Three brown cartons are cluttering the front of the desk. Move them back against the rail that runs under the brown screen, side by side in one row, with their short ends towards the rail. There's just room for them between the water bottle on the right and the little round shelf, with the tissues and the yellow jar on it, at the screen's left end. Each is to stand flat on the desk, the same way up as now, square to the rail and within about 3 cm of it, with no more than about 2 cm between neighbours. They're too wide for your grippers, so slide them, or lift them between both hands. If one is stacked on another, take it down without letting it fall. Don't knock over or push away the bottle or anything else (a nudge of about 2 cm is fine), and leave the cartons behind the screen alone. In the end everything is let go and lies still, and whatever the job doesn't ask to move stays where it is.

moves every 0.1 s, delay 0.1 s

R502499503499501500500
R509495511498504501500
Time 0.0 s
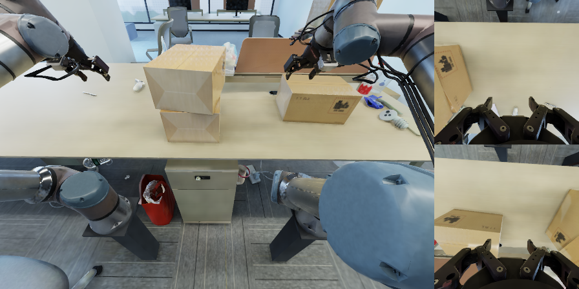C544 R578568415499586551400500497087 L377571417501588547400501500087

R519490523496508503500
R532485538493513504500
R547482554490519506500
R563482568487524507500
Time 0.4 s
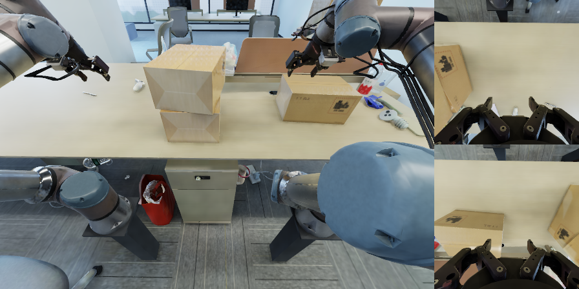C544 R583565421500588547400498505087 L377571417501588547400501500087

R579485581485528508500
R594491590483532509500
R576496571487525507500
R586504574486527508500
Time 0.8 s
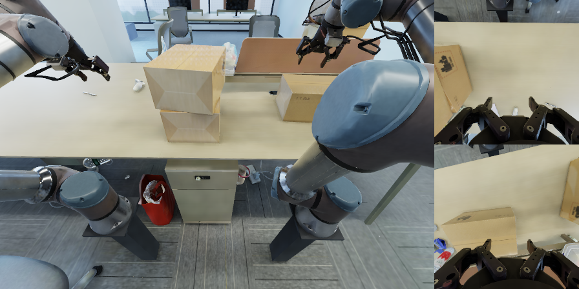C544 R602562441504593535404493528087 L377571417501588547400501500087

R596513575485529508500
R611524579483532508500
R591522562487526507500
R597531560486527506500
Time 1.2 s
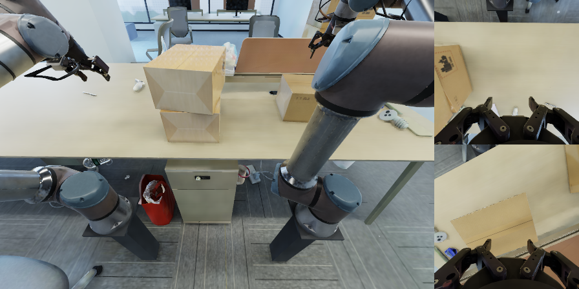C544 R624565459504597522414492551087 L377571417501588547400501500087

R600539555486527506500
R606547552486528506500
R584540539489522505500
R581543533489521505500
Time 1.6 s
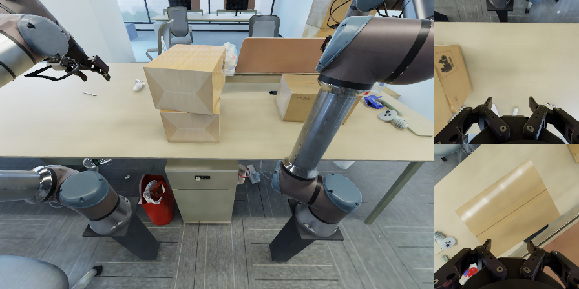C544 R647574472503599510428495569087 L377571417501588547400501500087

R573542527490519504500
R566540522491517504500
R553533516493513503500
R536523510495509502500
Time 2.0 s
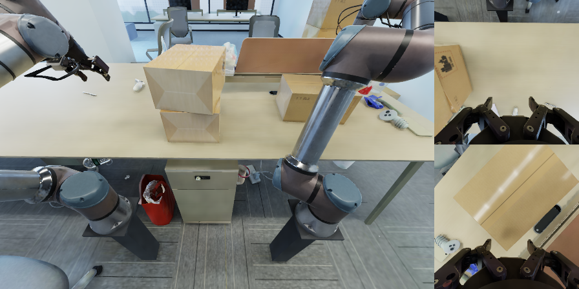C544 R662582477501600503438498578087 L377571417501588547400501500087

R522514506497505501500
R512508503499503500500
R506504502
R503502501
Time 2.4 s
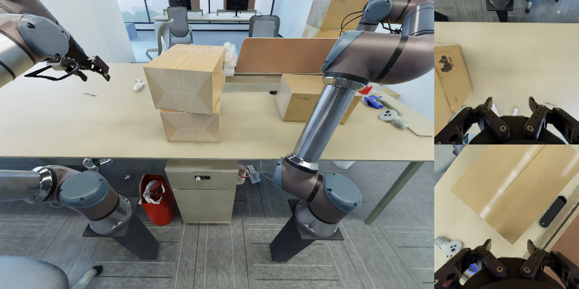C544 R669587479500600500442500582087 L377571417501588547400501500087

R502501501
hold
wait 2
R500507499
R500512499
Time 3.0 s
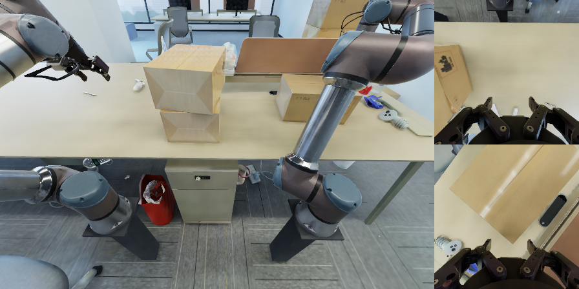C544 R669587480500600500443500582087 L377571417501588547400501500087

R499518499
R499520499
R498521499
R498522500
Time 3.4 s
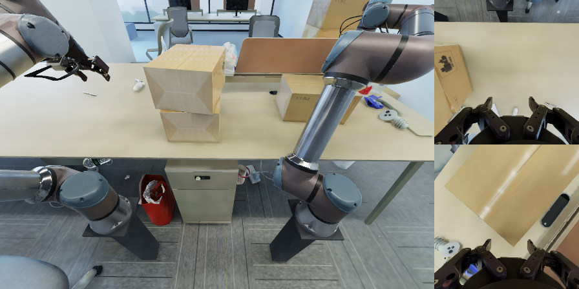C544 R669592479500600500443500582087 L377571417501588547400501500087

R498522500
R498519500
R493515497
R489512493
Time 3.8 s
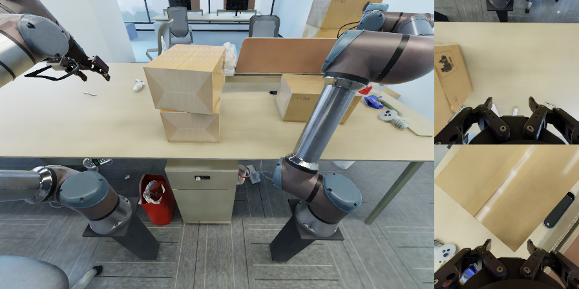C544 R669597479500600500443500582087 L377571417501588547400501500087

R486509492
R486505487500501500500
R487502484500503500500
R489500480500504500500
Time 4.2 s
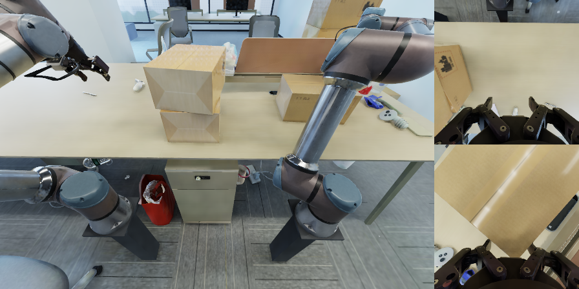C544 R667600477500600500443500582087 L377571417501588547400501500087

R489499478500505500500
R490499476500505500500
R491499475500506500500
R491499475500506500500
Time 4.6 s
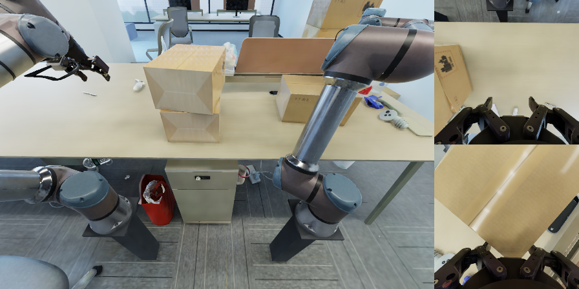C544 R664600472500600500447500585088 L377571417501588547400501500087

R492499476500505500500
R491498476500505500500
R491498476500505500500
R490498476500506500500
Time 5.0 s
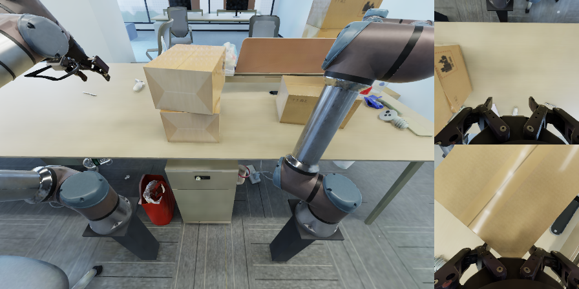C544 R663600466500600500451500587088 L377571417501588547400501500087

R489498476500506500500
R489498476500506501500
R489499476500506501500
R489499477500506501500
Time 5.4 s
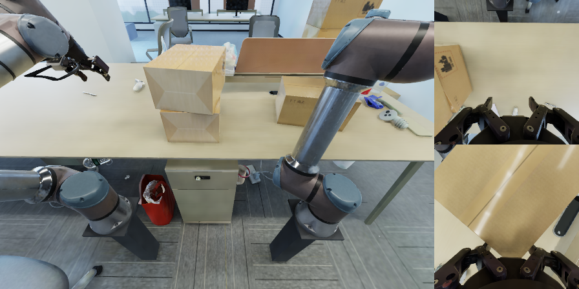C544 R661600461500600500455500589088 L377571417501588547400501500087

R489499478500506500500
R488499478500506500500
R488499478500506500500
R487499477500506500500
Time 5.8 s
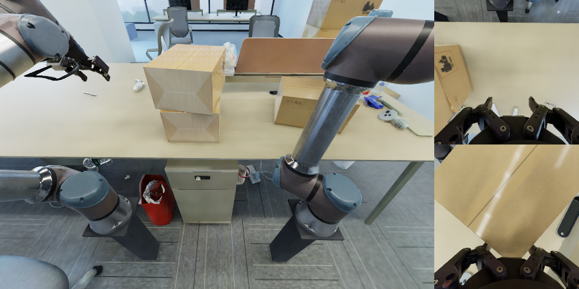C544 R658600456500600500460500592088 L377571417501588547400501500087

R487498477500506500500
R487498477500506500500
R486498477500506500500
R487498478500506500500
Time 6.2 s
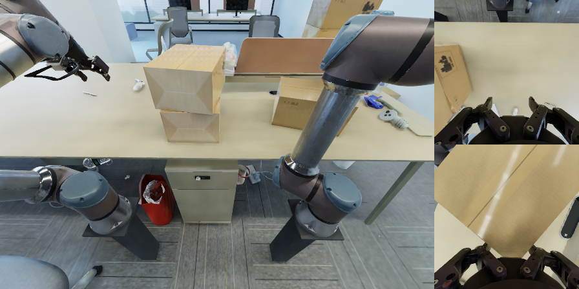C544 R656600450500600500465500594088 L377571417501588547400501500087

R487499479500505500500
R487499479500505500500
R486499479500505500500
R485499479500506501500
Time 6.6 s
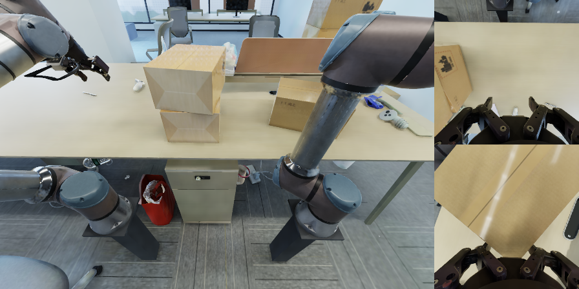C544 R653600446500600500469500595088 L377571417501588547400501500087

R485499479500506501500
R484499478500506501500
R484499478500506500500
R484499478500506500500
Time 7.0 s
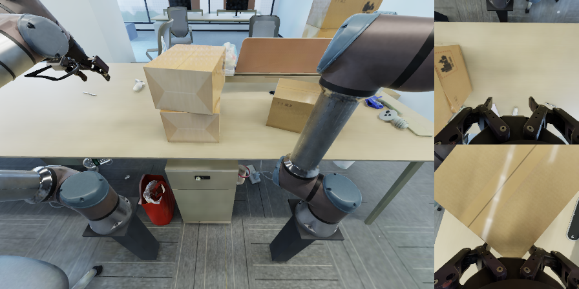C544 R650600440500600500474500597088 L377571417501588547400501500087

R485499480500505500500
R484499480500505500500
R484499480500505500500
R483499480500506500500
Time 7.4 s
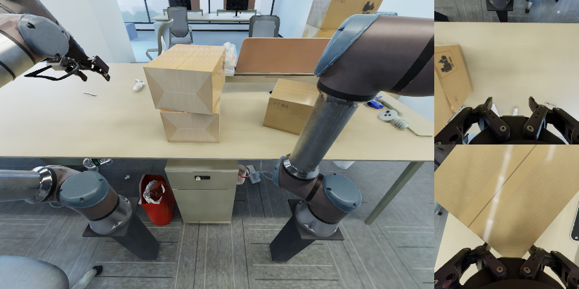C544 R646600435500600500479500598088 L377571417501588547400501500087

R483499480500506500500
R482499480500506500500
R482499480500506501500
R482499481500506501500
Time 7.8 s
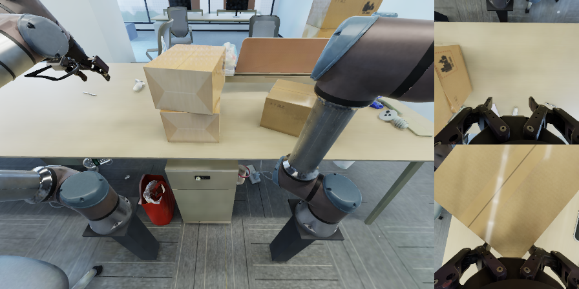C544 R643600431500600500483500599088 L377571417501588547400501500087

R482499482500505501500
R484499484500505500500
R485499485500504500500
R488499488500503500500
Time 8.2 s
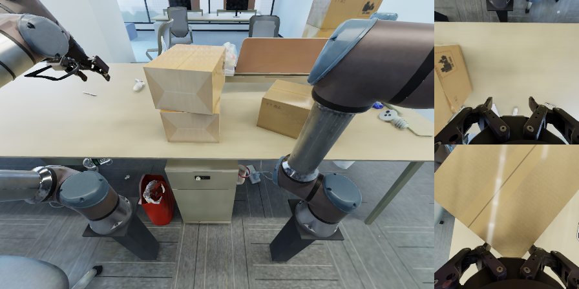C544 R640600427500600500488500599088 L377571417501588547400501500087

R490499491
R496500494
R502500497
R506494499
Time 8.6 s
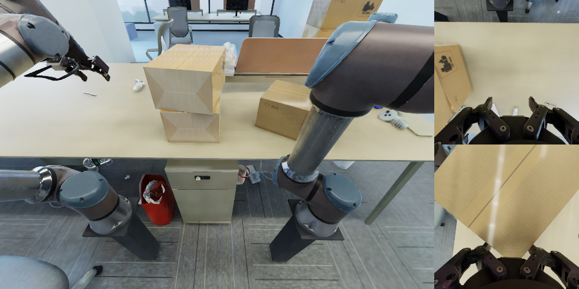C544 R638599425500600500490500600088 L377571417501588547400501500087

R508489499
R509486500
R507481501
R505478500
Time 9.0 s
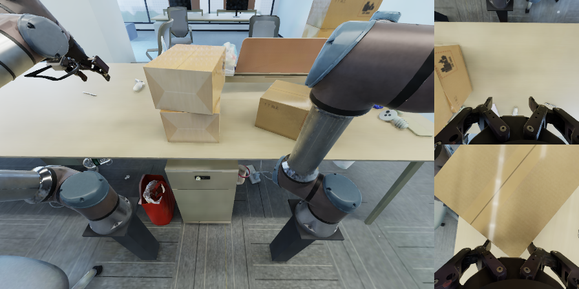C544 R640597425500600500490500600087 L377571417501588547400501500087

R503476500
R501474500
R501474500
R500474500
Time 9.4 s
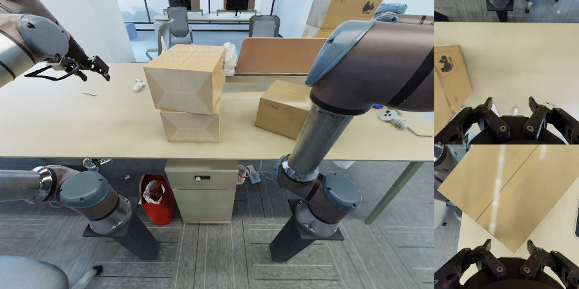C544 R640592425500600500490500600087 L377571417501588547400501500087

R500474500
R500477500
R500483500
R500489500
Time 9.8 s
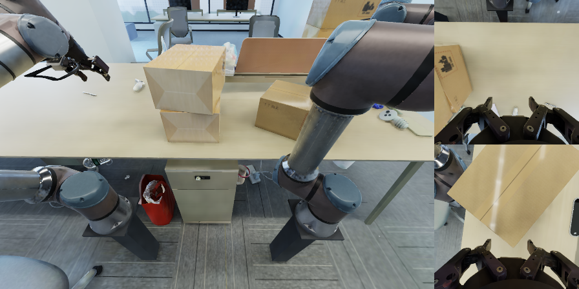C544 R640587425500600500490500600087 L377571417501588547400501500087

R500493500
R500496500
R500498500
hold
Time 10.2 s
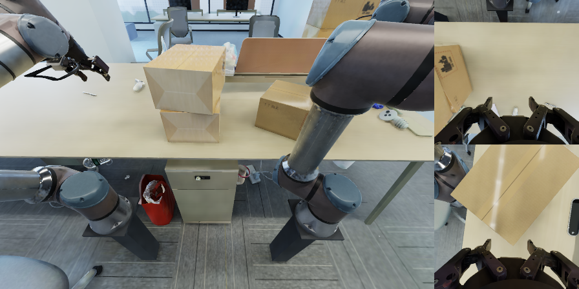C544 R640585425500600500490500600087 L377571417501588547400501500087

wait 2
R493499501500499500500
R473499502501493499500
R444498501501484498500
R411498498501474497500
R382499490502464496500
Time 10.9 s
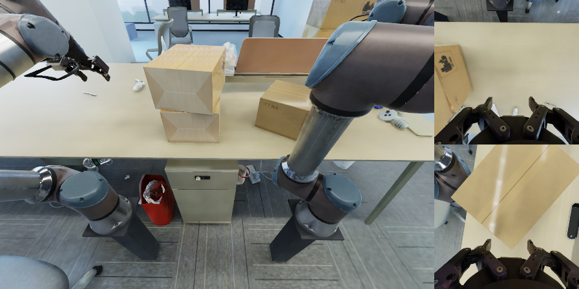C544 R633585425501600500483500598087 L377571417501588547400501500087

R401500490501470497500
R388501479502465496500
R381502467502461496500
R404502470502468497500
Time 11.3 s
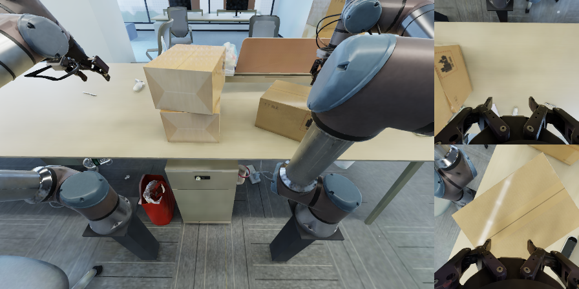C544 R606584422504600502456500590087 L377571417501588547400501500087

R398504459502464497500
R401505450503463497500
R403506444503462497500
R414506443503464497500
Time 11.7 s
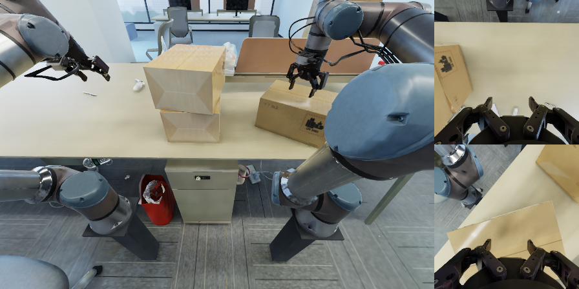C544 R581585412505600505431500572087 L377571417501588547400501500087

R435506452502472497500
R457504466502481498500
R475503479501489499500
R487502489501494500500
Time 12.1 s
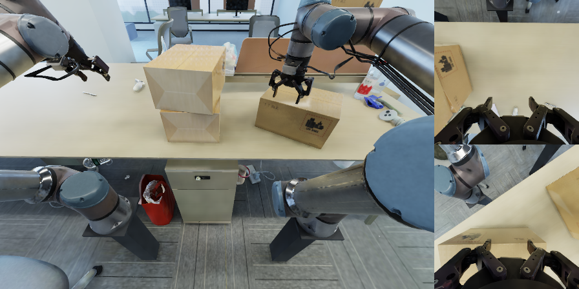C544 R566586401506599508417500555087 L377571417501588547400501500087

R494501495500497500500
R497501497
R498501499
R499501499
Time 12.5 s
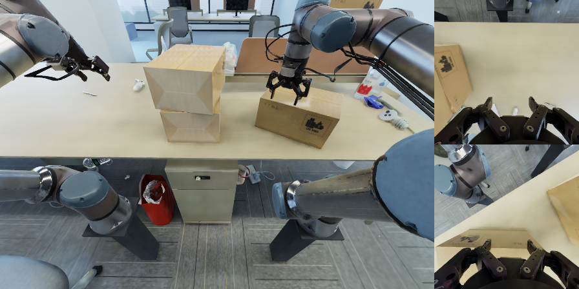C544 R565586400506599509415500553087 L377571417501588547400501500087

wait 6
R500507500 L503501501497498500500
R500512501 L506502502495496500500
R501517502 L508503502493494501500
R502520503 L510503503491493501500
R502518503 L509503503492493501500
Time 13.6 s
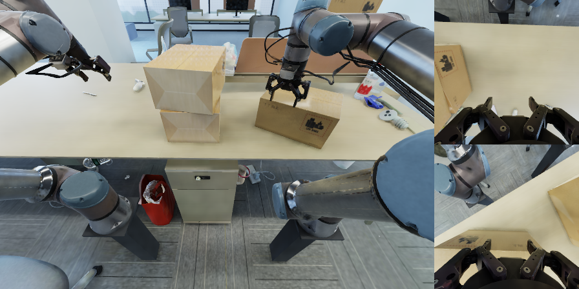C544 R565590400505600508415500553087 L379572417499590543400501496087

R502519503 L509503503491493500500
R502520504 L510503503491493500500
R503522504 L511503503491492499500
R503523504 L511503503490492499500
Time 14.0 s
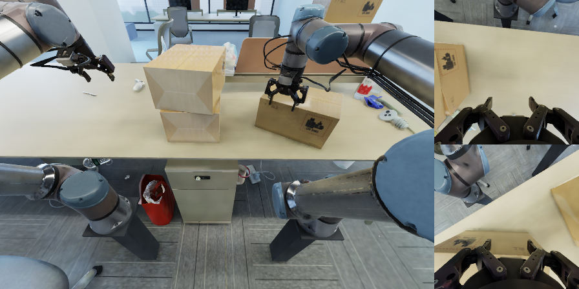C544 R565594401505599508415500553087 L381573418497593536400500490087

R503520504 L510502503492493499500
R505514507 L513503503489491499500
R507508510 L516504504487489498500
R507504511 L515504504487490498500
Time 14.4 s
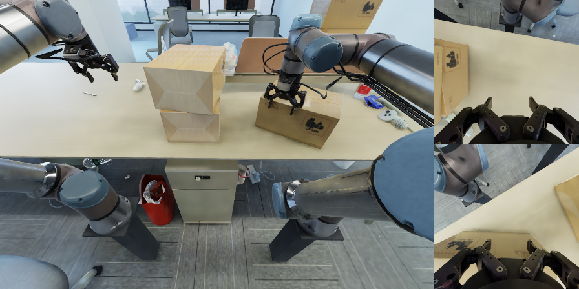C544 R566599402505599508415500553087 L384573419495596528401500483087

R507502514501502500500 L513504503489491498500
R507501518501503500500 L511503503491492498500
R508499521501505500500 L510503502492494498500
R508498523501506500500 L509502502493494498500
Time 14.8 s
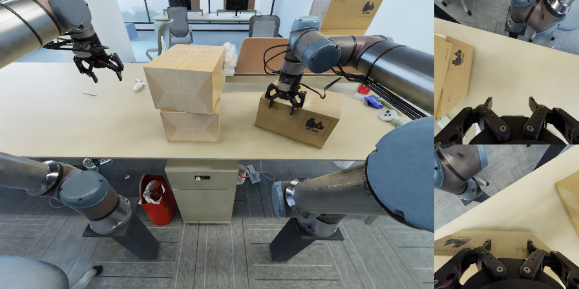C544 R567600405505600508416500554087 L386574419495598520403500477087

R509498525501508500500 L508502502493494498500
R509498526500508500500 L508502502493494498500
R509498525500508500500 L507502502494495498500
R510498525500508499500 L507502502494495498500
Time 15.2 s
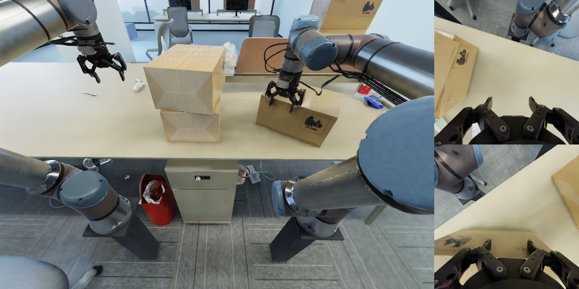C544 R569600411506600508419500559087 L389575420496599513404500471087

R510498525501508499500 L507502502494495498500
R500500500500500500500 L500500500500500500500
R500500500 L500500500500500500500
R497500492
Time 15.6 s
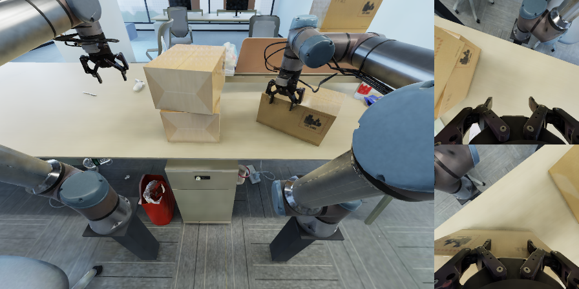C544 R570600413506600507421500561087 L390575420497599510405500469087

R497500492
R497500493
R498500496
R499499498
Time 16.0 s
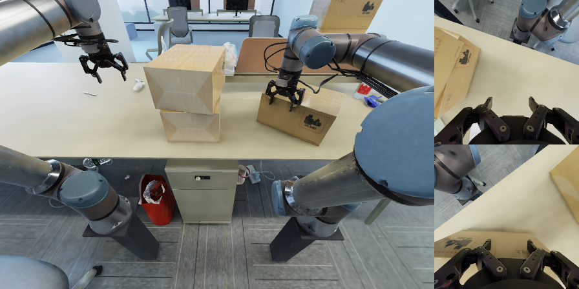C544 R569600411506600508420500560087 L390575420497599510405500470087

hold
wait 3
R503498504500501500500 L506502501495496498500
R506497508500502500500 L511503503491492497500
R507497509 L513504503490491497500
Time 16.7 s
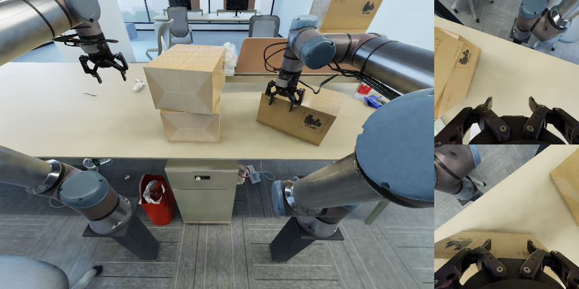C544 R569600411506600507420500560087 L390575420497599510405500469087

R508497513500504500500 L512503504490491497500
R509498516500505500500 L510503503491492497500
R510498520500506500500 L509502503493493497500
R511499522500507500500 L508502502493494497500
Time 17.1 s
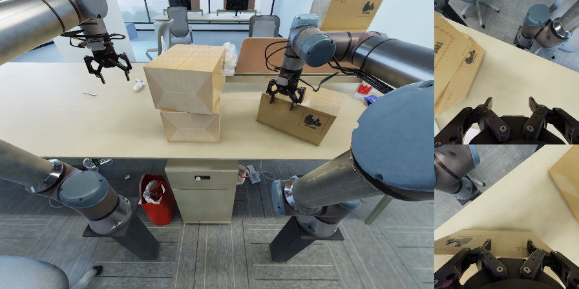C544 R570599413506600507421500562087 L393576421499600501407500462087

R512499524501508500500 L508502502494494497500
R500500500500500500500 L500500500500500500500
L500500500500500500500
R499500496
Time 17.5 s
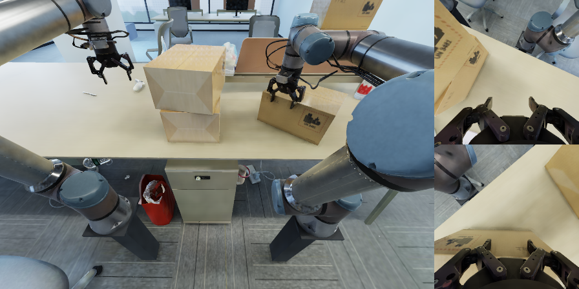C544 R572599416506600507424500564087 L394576421501600497409500459087

R499500496
R499501497
hold
hold
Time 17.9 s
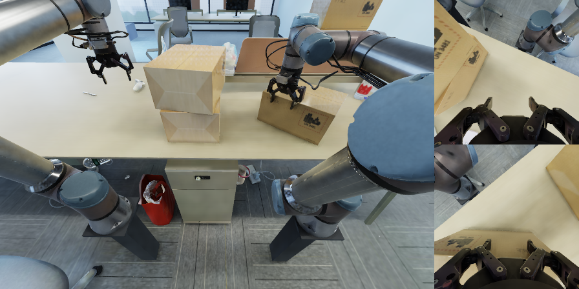C544 R571599415506600507422500563087 L394576421501600498409500460087

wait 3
R501501503500502500500 L505501501496497498500
R502502504500504500500 L510503503493493497500
R504501507500504500500 L514504504489490495500
R506500509500504500500 L517504505487488493500
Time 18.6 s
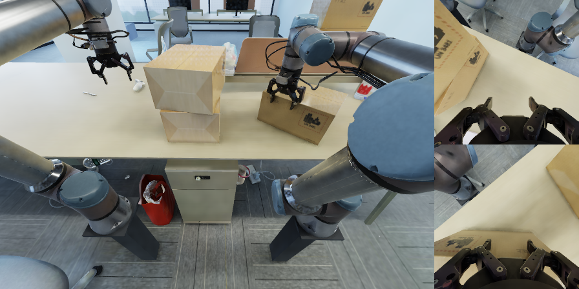C544 R571600415506600506423500564087 L395577422502600495410500457087

R507498511500504500500 L519505505486487492500
R507497513501504500500 L520505506485486492500
R509496516501505500500 L520505506485486491500
R510496518501505500500 L520505506485486491500
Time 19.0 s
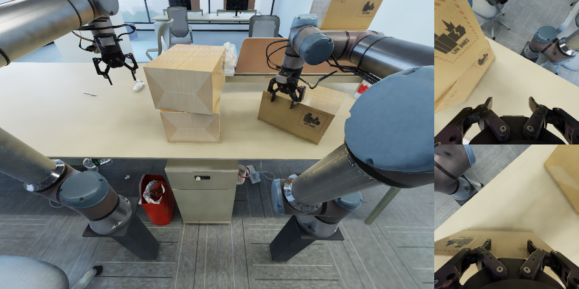C544 R573600418506600506425500567087 L400578423510598484415500447087

R511497520501506500500 L517504505488488492500
R512497521500507500500 L513503504491491494500
R513498522500507500500 L510502504493493495500
R513498523500507500500 L508502503494494496500
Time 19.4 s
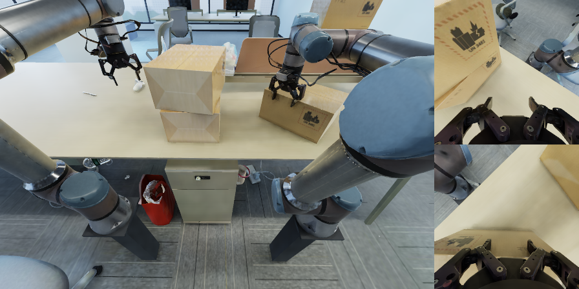C544 R575599422506600506429500570087 L404579424518595476420500440087

R513498523500507500500 L507502503495495496500
R514498523500507500500 L507502502495495496500
R500500500500500500500 L500500500500500500500
L500500500500500500500
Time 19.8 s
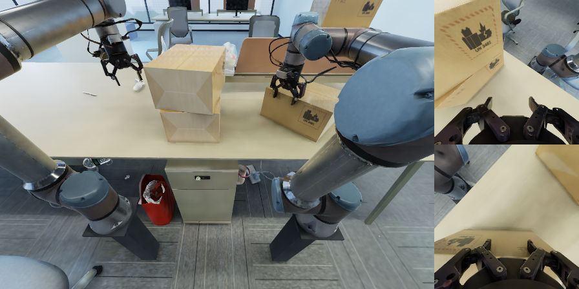C544 R577599426506600506432500573087 L405579424522594473422500437087

R498500496
R498500496
R498500497
hold
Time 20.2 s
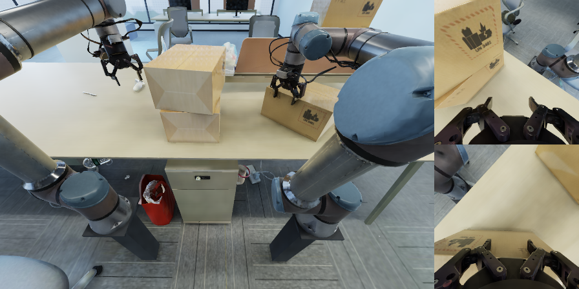C544 R576599425506600506431500572087 L405579424521594474422500437087

hold
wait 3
R502501503500502500500 L502501501499499499500
R504503504500503500500 L504501501497497498500
R506502507500504500500 L506501502496496497500
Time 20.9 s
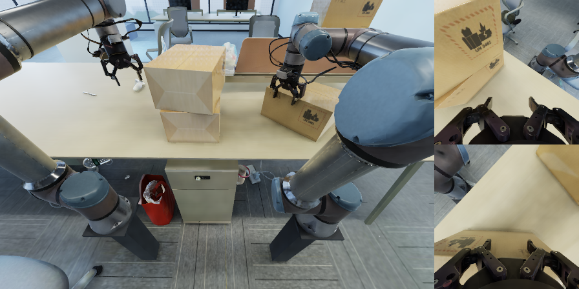C544 R576599425506600506431500572087 L405579424521594474422500437087

R508501509500504500500 L507502502495495496500
R509499511500504500500 L508502503495494496500
R509498512500504500500 L508502503494494495500
R511497514500504500500 L509502503494494495500
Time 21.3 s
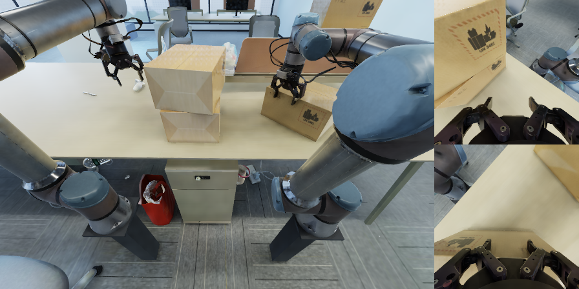C544 R577600426506600505433500574087 L407580425525593471424500435087

R512497516500505499500 L509502503494494495500
R513497517500505499500 L509502503495494495500
R514498519501506499500 L509502503495494495500
R514498519501506499500 L508502503495494495500
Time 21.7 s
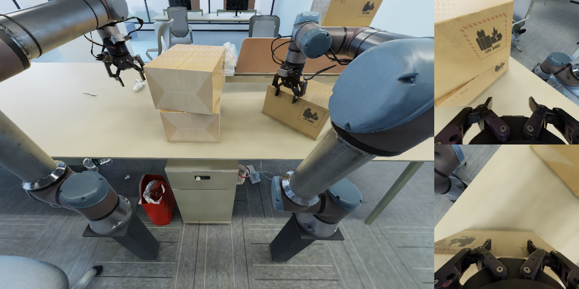C544 R580599430507600505436500577087 L409580425531590468428500431087

R515499520501507500500 L508502504495494495500
R515499520500507500500 L508502503495494495500
R516499520500507500500 L508502504495494495500
R516499520500507500500 L509502503495494495500
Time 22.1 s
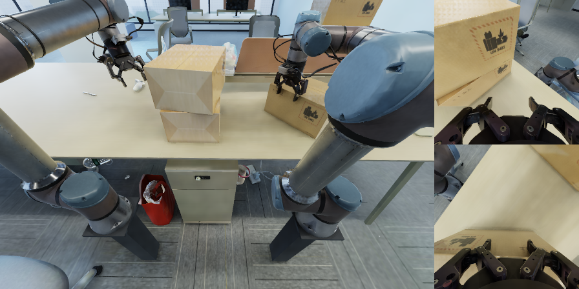C544 R583599435507600505440500580087 L411581426536587467431501427087

R516499519500507500500 L509503503495494495500
R517499519500507499500 L509503503495494495500
R517499519500507499500 L508503503494494495500
R517499519500507499500 L508503503495494495500
